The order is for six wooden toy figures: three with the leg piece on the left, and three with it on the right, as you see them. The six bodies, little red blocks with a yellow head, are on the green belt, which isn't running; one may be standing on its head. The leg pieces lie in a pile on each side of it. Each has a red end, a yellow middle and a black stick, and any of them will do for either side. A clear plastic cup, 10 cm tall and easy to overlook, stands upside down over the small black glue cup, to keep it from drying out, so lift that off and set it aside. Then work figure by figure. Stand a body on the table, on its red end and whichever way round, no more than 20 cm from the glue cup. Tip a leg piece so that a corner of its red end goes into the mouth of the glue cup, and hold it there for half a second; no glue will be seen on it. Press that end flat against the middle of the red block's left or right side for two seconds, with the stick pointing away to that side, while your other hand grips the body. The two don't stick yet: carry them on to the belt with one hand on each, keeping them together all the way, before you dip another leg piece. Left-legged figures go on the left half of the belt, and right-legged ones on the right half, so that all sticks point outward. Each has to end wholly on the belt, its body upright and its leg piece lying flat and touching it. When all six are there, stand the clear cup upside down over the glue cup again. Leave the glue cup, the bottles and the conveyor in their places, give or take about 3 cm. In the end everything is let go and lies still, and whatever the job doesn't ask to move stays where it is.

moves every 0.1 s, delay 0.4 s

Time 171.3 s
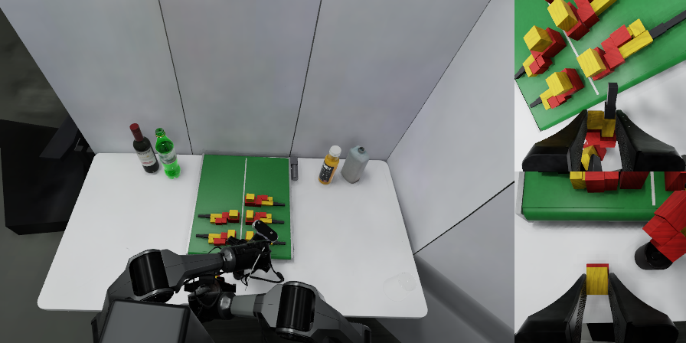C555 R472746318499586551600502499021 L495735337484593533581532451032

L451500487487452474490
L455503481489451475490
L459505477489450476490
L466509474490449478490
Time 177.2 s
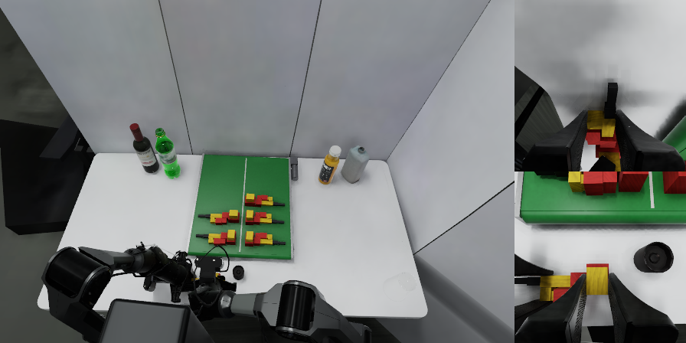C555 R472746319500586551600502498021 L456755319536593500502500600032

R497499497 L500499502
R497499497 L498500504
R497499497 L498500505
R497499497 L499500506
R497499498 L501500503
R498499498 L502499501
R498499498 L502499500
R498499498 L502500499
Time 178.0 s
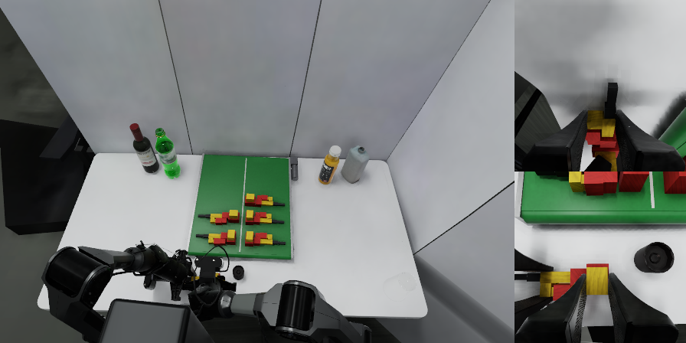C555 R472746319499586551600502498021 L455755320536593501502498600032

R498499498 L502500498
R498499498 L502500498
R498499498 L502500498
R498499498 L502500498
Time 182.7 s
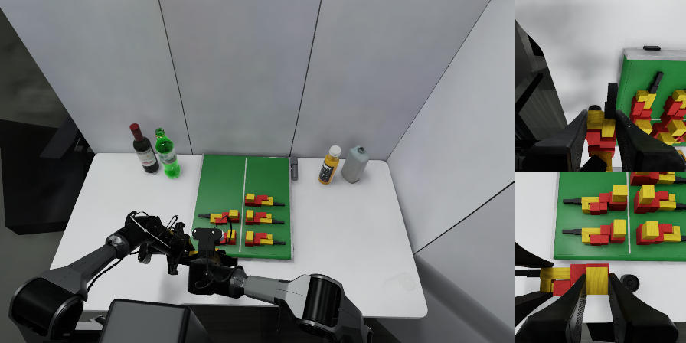C555 R474719331498585553600502500021 L457728333536593502500497600032

R503502537 L507502531498498499490
R503502536499497501490 L507503531498498499490
R503502536499497501490 L507502531498498499490
R503502536499497501490 L507502530498498499490
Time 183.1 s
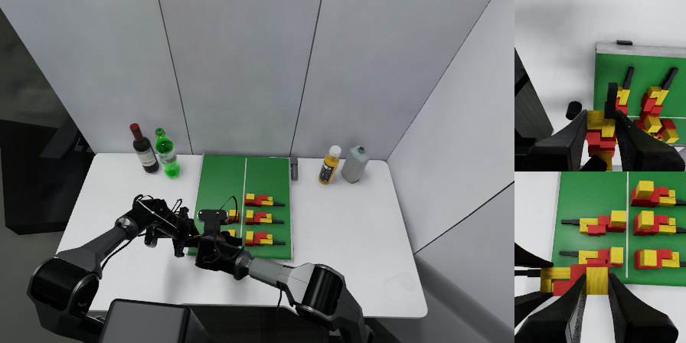C555 R476718343496585553600502503021 L459727345536593504497497600032

R502502536499497501490 L507502530498498499490
R503502535499497501490 L507503529498498499490
R503503535498498501490 L508503529498498499490
R503503534498498501490 L508503529498498499490
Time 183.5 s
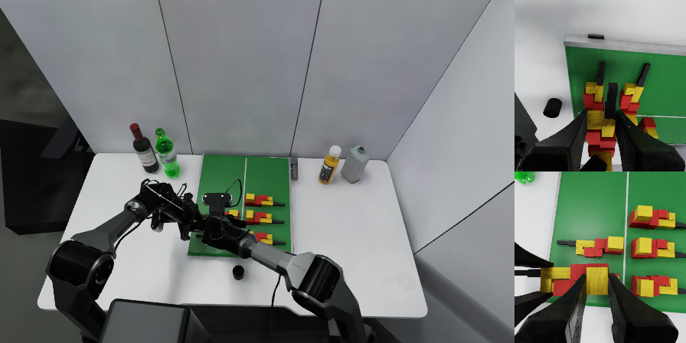C555 R478718356495584553600502506021 L461727357536593505494496600032

R503503534498498501490 L509503529497498499490
R504504533498498500490 L510504528497499499490
R504505532498498500490 L510505527497499499490
R504511527497498500490 L510511522
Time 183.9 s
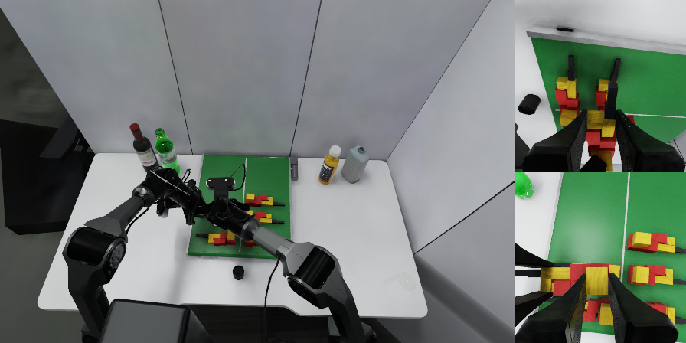C555 R479718369493584554600502509021 L462727369536593507491496599032

R504517522497498500490 L510516518497500499490
R503526515496499500490 L509526511497501499490
R501532510497500501490 L508532506497501499490
R500535505497500501490 L507535501
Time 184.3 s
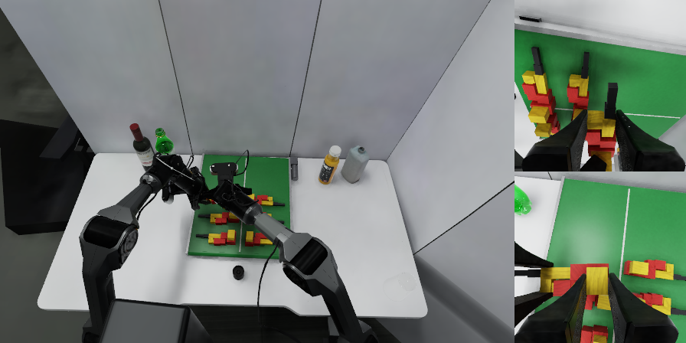C555 R481718382491583555599502513021 L464727382536593509487495599032

R501536502 L507536498
R502531499 L508532496
R501527497 L508528494
R501520497 L508520494
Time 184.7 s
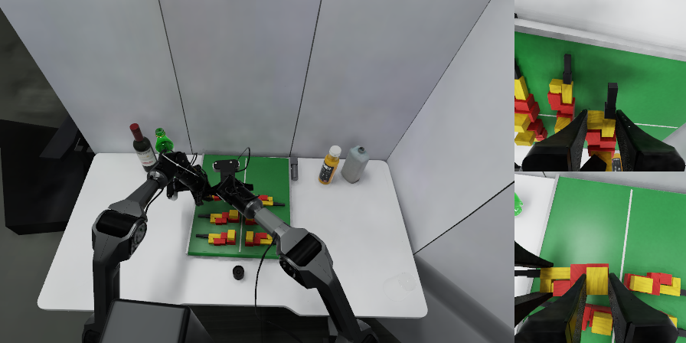C555 R481726387491584553599502514021 L464734387535593507486498599032

R502514497 L508514493
R502509497 L508509493
R502506496 L508507493
R502505496 L508506493
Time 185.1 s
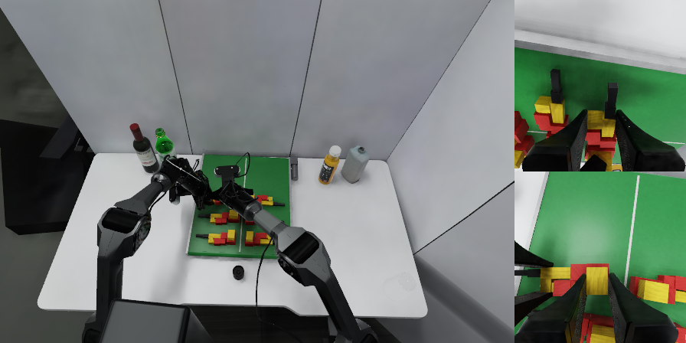C555 R481734388490584553599503514021 L464743388535593507486498599032

R502505496 L508506492
R502505496 L508506493
R502504497 L508505493
R501502497 L508503494
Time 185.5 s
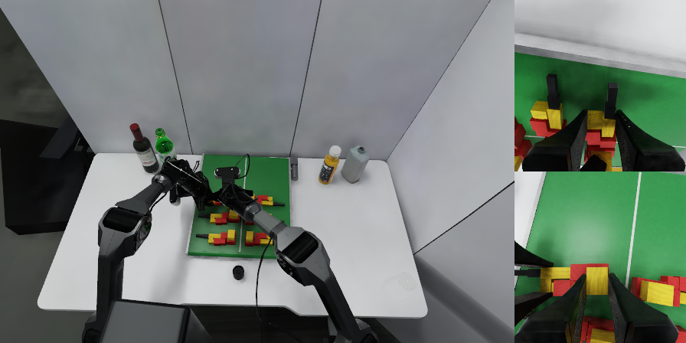C555 R481736388490584553599503514021 L464744388535593507486497599032

R501501498 L507501495
L506500496
L505500496
L504499498
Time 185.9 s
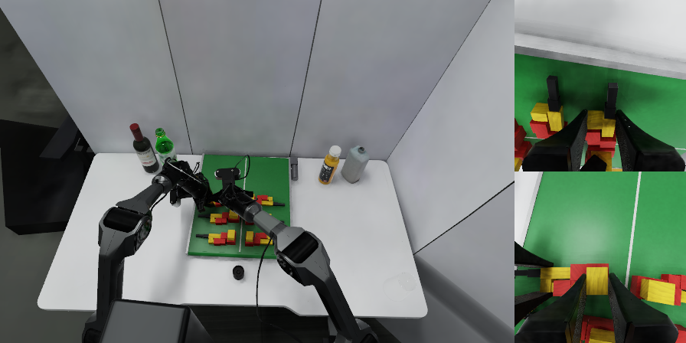C555 R482737388490585552599503514021 L465745387536593507486498599032

L504498498
R499498500 L504498498
R499498500 L504498498
R502499501 L504501498500500499490
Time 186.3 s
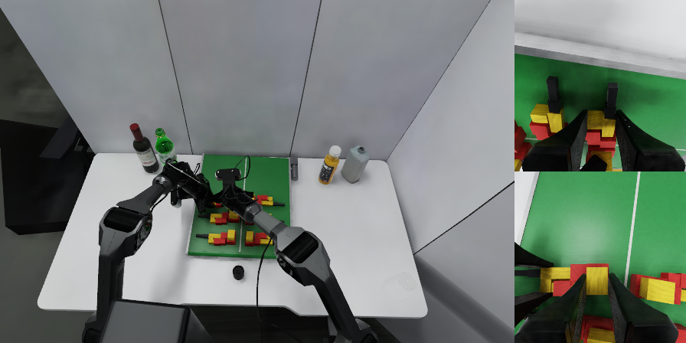C555 R482737388491585552599502514021 L465746387536593507486498599032

R504500502 L503504499500500497490
R507501503500501500490 L503505500500500497490
R508501504 L501504501500500497490
R506501504 L498503501
R505501503 L497503500
R504501503 L496502500
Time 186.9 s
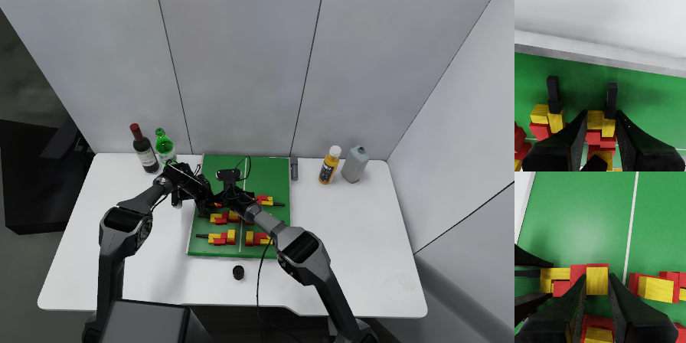C555 R483738387491585551599502514021 L466747387538592507487498599032

R503501503 L496502499
R503501503 L495502499
R503501503 L495502499
R503501503 L496502499
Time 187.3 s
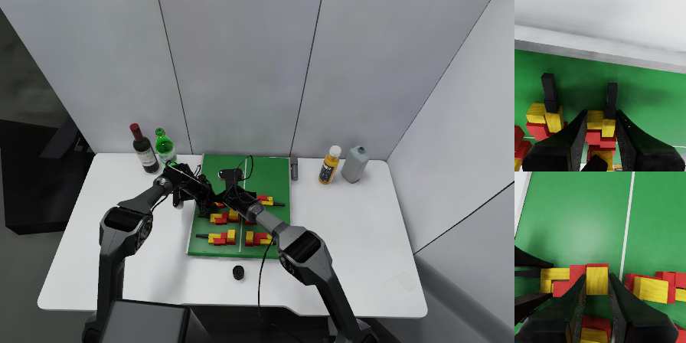C555 R484738388491585551599503513021 L467747387540591507487498599032

R503501502 L496502499
R502501502500501499523 L497502500
R502501502500501499523 L499502500
R503501502500501499518
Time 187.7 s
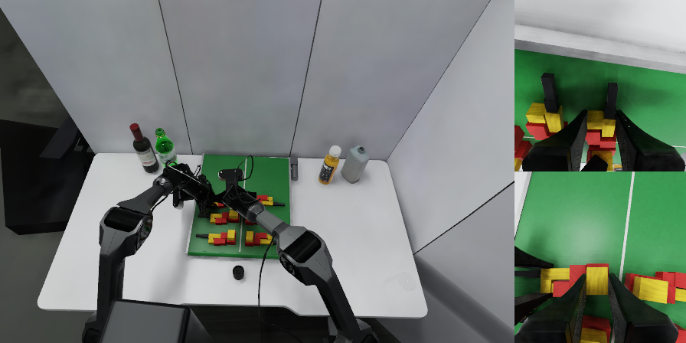C555 R484738388491585551599503513021 L467747387540591507487498599032

R507503500498501497500 L495502501
R508503500498501497500 L493502502
R508503500498501497500 L493502502
R507503499498501497500 L493502502500499501514
R505502499 L493502503500499501512
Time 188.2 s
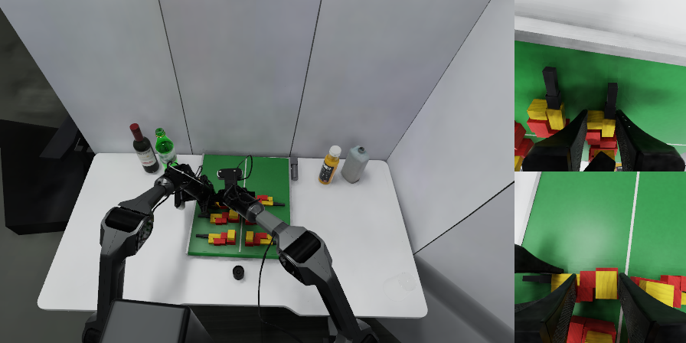C555 R483737388488584553599505514043 L469747386541591507488498599032

R503501499 L493502503500499501510
L493502502
L494501502
L495501502
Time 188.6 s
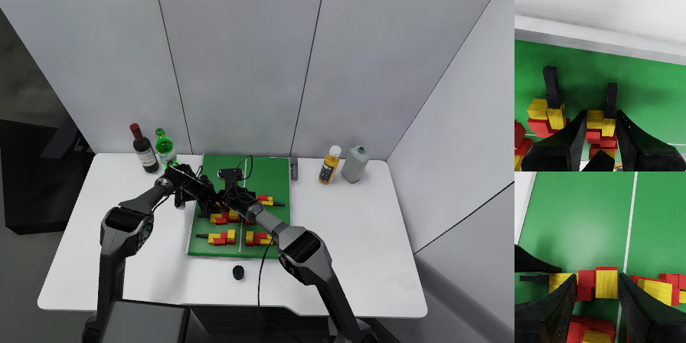C555 R484738388490585552599504513043 L469747386541591506488499599037

L496501501
L498500501
hold
hold
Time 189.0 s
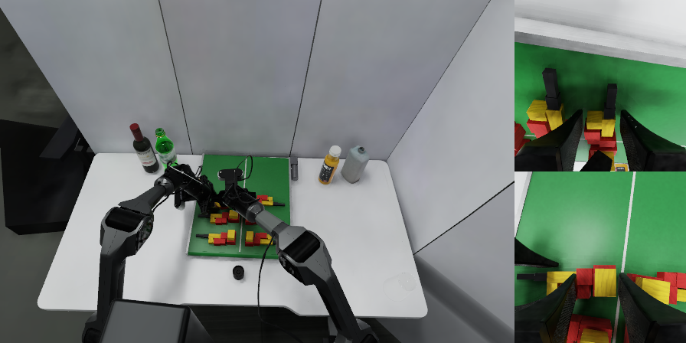C555 R484738388491585551599503513043 L469747386541591506487499599042

hold
hold
hold
R501498500 L500497500
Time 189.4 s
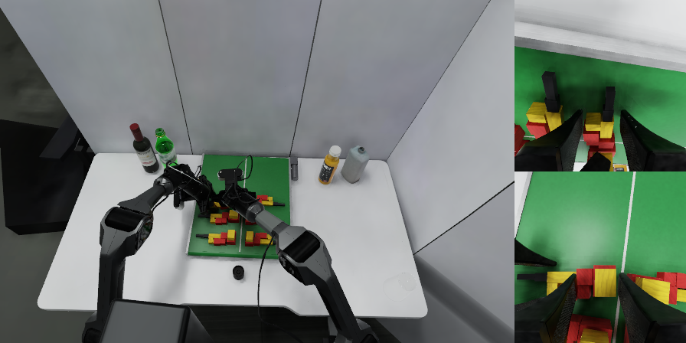C555 R484738388491585551599503513043 L468748387541591507487499599042

R502497499 L499494499
R504488496 L496484498
R506479494 L494473498
R512471488500498498500 L490462493504505502500
R518467483500497495500 L488456488507510505500
R535474475498491487500 L485458478513522510500
R550482470497487480500 L483464468517532514500
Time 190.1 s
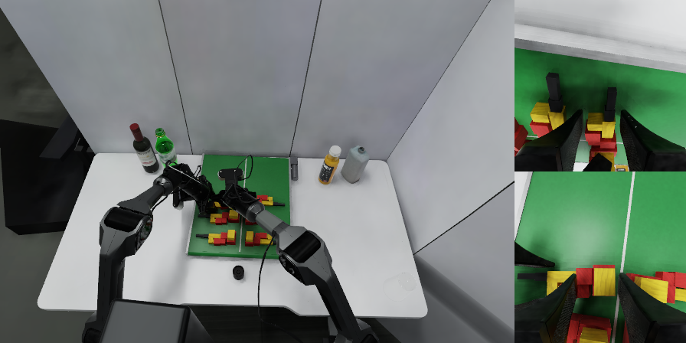C555 R484737388491585551599503513043 L467746386540591505488499599042

R564491465495481474500 L482471461520541518500
R574496465495479471500 L484474459522546519500
R578498465494477470540 L484477460523549520500
R579498465493477470540 L484478462523549519500
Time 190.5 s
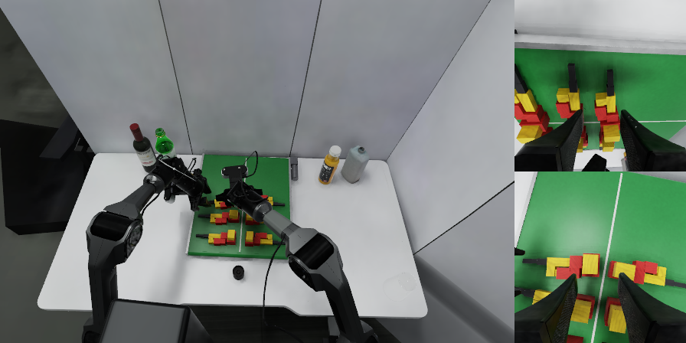C555 R491727382494587550598496519043 L463733382536593509502490599042

R579498464492478471535 L485480464522549520500
R579499464491478472516 L486481465522550520500
R580500463489479473505 L486482465521550520500
R579500463488480474500 L486483465521550520500
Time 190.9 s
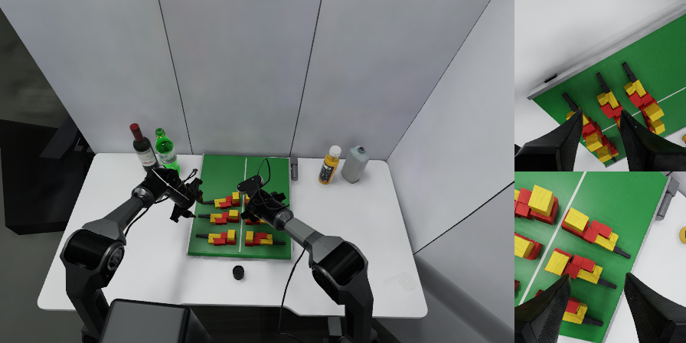C555 R514725369509590543586471542067 L456724368523596514553476581042

R579501463486482475500 L487486467520548520500
R579501463485483476500 L488488469519546520500
R579502462484485477500 L492491477516537515500
R579503461483487478500 L495493485512528511500
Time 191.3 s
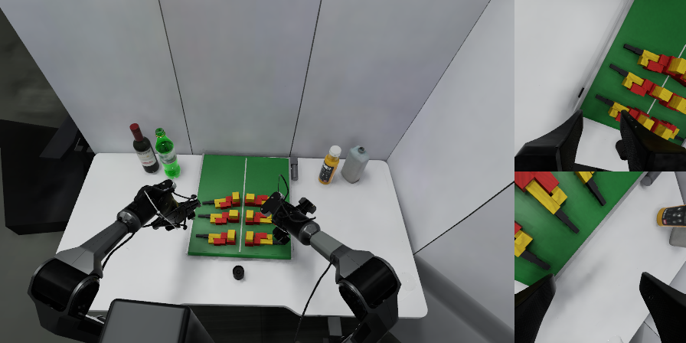C555 R539725356526590536562456565092 L451718355513596525591478534042

R579503461480490479500 L499495493508516506500
R579503461478493480500 L502497498505508502500
R578504460476496483500 L503498501504503500500
R578504459474499485500 L504498501503502499500
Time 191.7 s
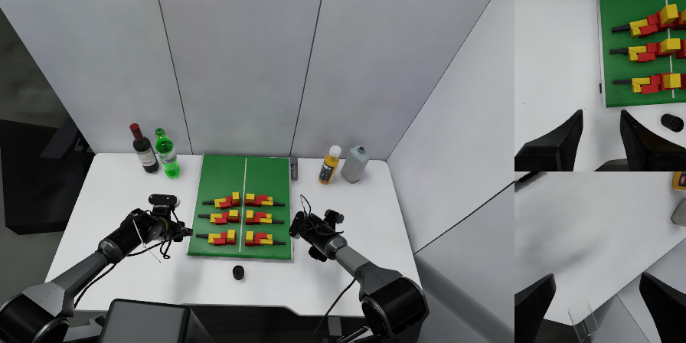C555 R564725343541587527539457582092 L446715344509593536599495486042

R574504459473501488500 L504498501503502498500
R570504460473503490500 L504498501503502498500
R554505467477503493500 L503498501
R539506474481503496500 L503499501
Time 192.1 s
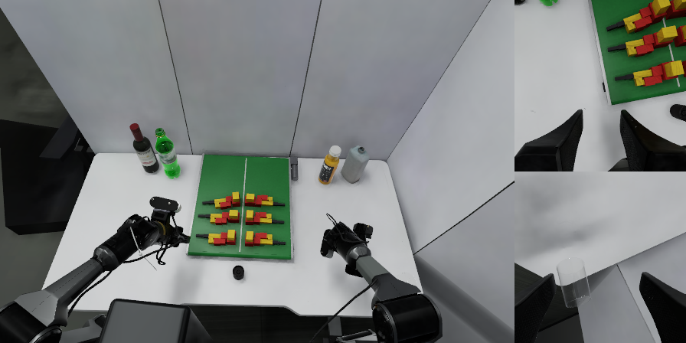C555 R589726330556583509527472592092 L445715343509592538597501476042

R521504485489501498500 L502499500
R510502493494500499500
R505500497497499499500
R503500498
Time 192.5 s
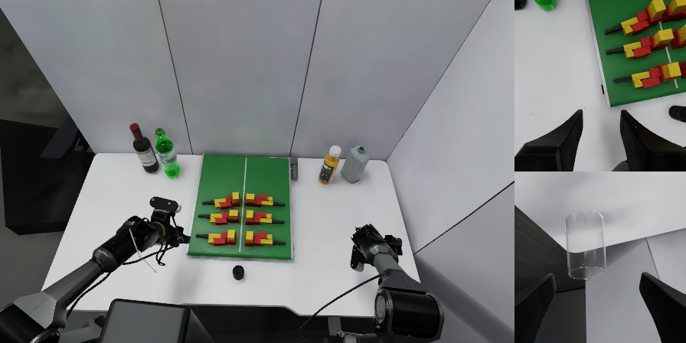C555 R609727319562577485530494595092 L446714343510591540597500475042

R502500499
R502500499
R502500499
hold
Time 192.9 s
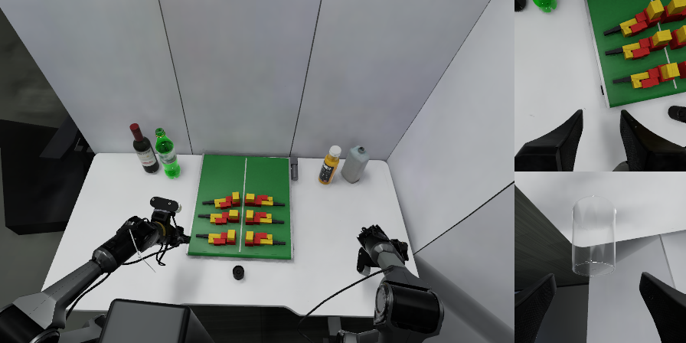C555 R613728316562576480530500595092 L446714343511591541597500475042

hold
hold
hold
R502503498
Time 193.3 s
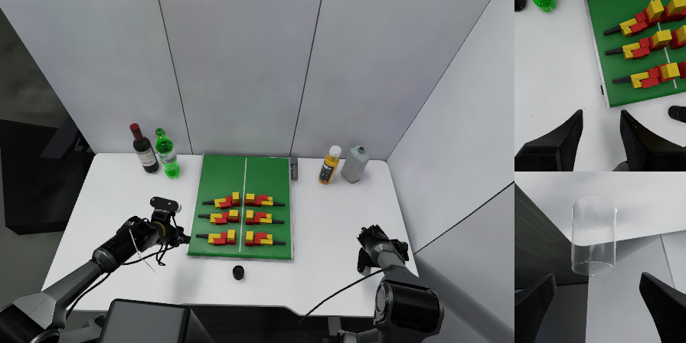C555 R613728316562575480530501595092 L446714343511591541597500475042

R504506498
R507514496
R510522496
R510528496
R510530498
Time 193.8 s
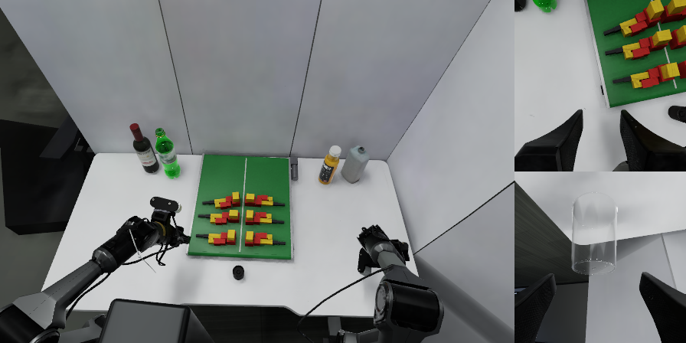C555 R614728316563575479530502595092 L446714343511591541597500475042

R507525499
R504519500
R501512500
R499507500
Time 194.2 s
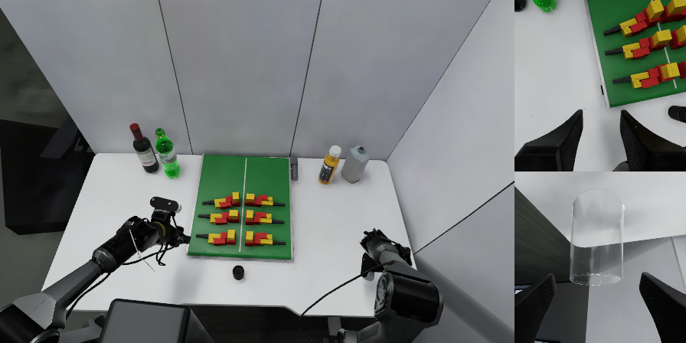C555 R618733314563574477530503595092 L446714343511591541597500475042

R498505500502500501495
R497504499501500501495
R497504499501500501490
R497504499501500501490
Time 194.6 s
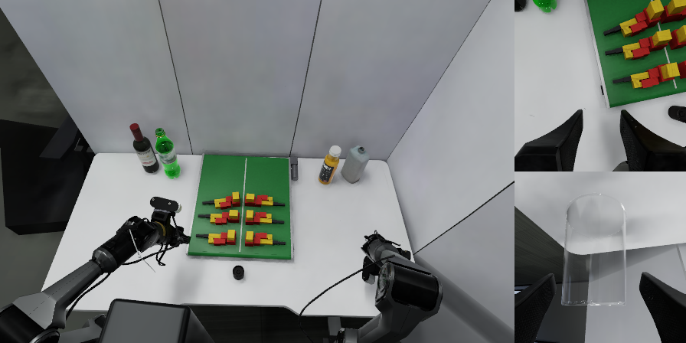C555 R620738314564574478530503595092 L446714343511591541597500475042

R497503500501500501490
R498502501501500501490
R499501501500500501490
R499501500500500500490
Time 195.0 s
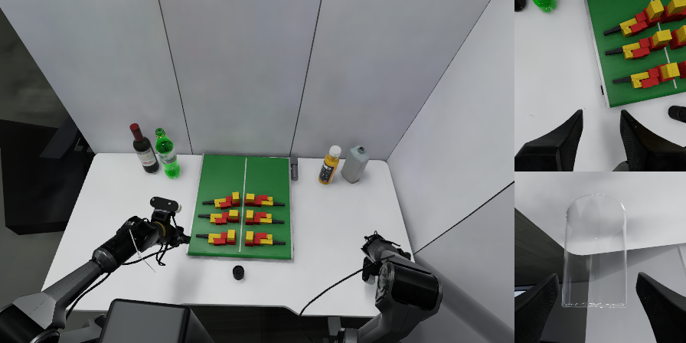C555 R620739313564574478530502595082 L446714343511591541597500475042

R499500500500500500490
R500500500500500500490
R500500500500500500490
R500500500500500500490
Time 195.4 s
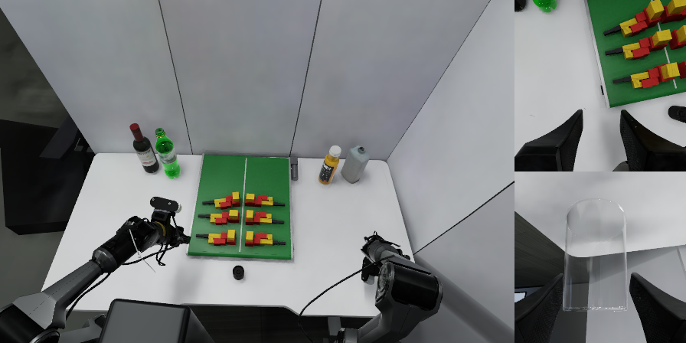C555 R619739313563575479530502595067 L446714343511591541597500475042

R500500500500500500495
R500500500500500500495
R500500500500500500495
R500500500500500500505
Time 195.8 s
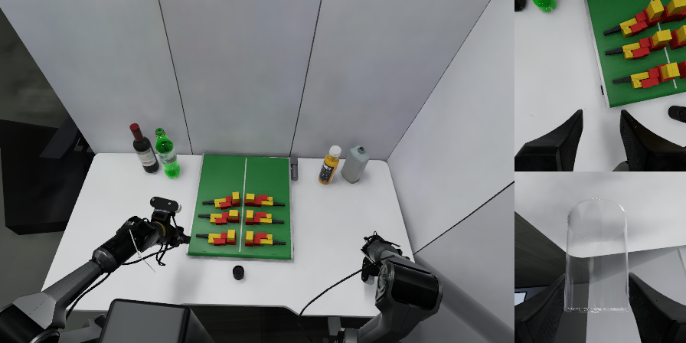C555 R619739313563575479530502595061 L446714343511591541597500475042

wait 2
R499494500
R499489500501501500500
R488481501509506502500
R478474502517511504500
R460476503528519509500
R446482503536526513500
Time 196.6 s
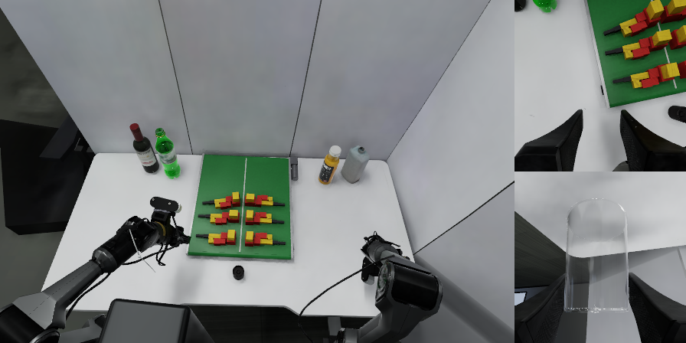C555 R619739313563575479530502595061 L446714343511591541597500475042

R437488502539532519500
R433492503539534524500
R430493505537535529500
R427493507534535532500
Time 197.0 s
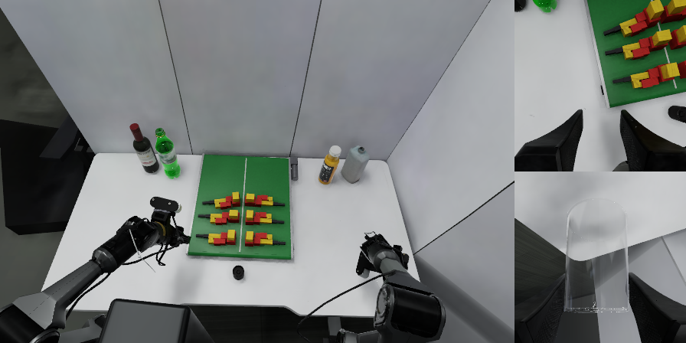C555 R611733315557582489541484590061 L446714343511591541597500475042

R425492507528537536500
R423492507523538539500
R422491507515540541500
R421491507508540542500
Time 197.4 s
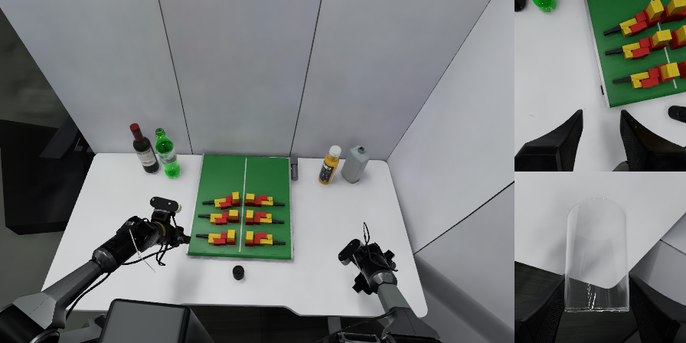C555 R589730317535593509575466556061 L446714343511591541597500475042

R420490507500541541500
R420488509495542541500
R420488510488543538500
R421489510482542537500
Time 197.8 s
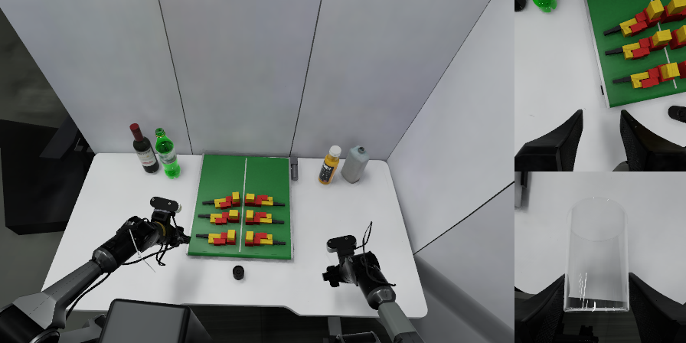C555 R565728319504597523599493513061 L446714343511591541597500475042

R422489509477542533500
R422489509474542531500
R423490509471542528500
R424490509469542526500
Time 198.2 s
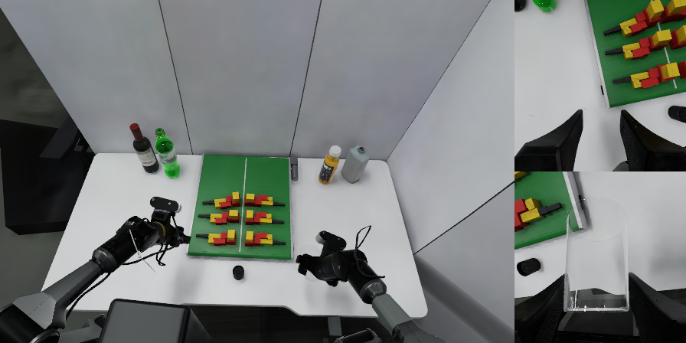C555 R541726321474594520588532466061 L446714343511591541597500475042

R426491509467541523500
R427491509465540521500
R439492508470533516500
R451493507476527513500
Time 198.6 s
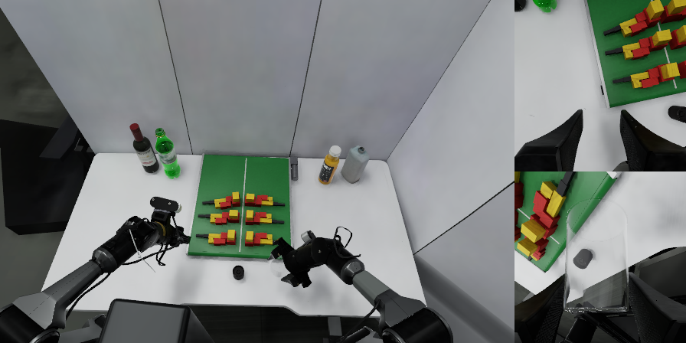C555 R518725323452587510550537421061 L446714343511591541597500475042

R469498506486517508500
R482502505493509505500
R491512505498504503500
R494520505500502503500
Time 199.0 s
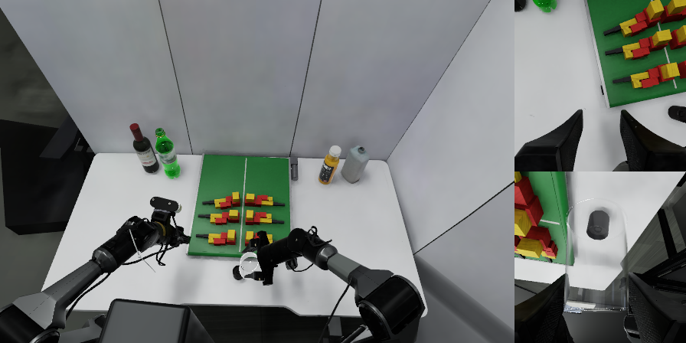C555 R497725325438578503508510401061 L446714343511591541597500475042

R496527504
R497530502
R498523502
R498516503
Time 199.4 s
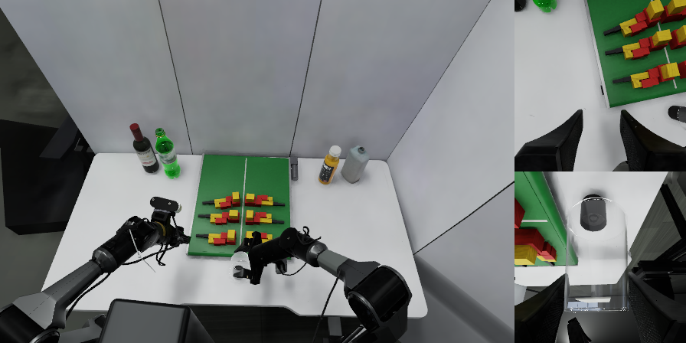C555 R492729326435576502496500400061 L446714343511591541597500475042

R499507503
R499502503
R499499502
hold
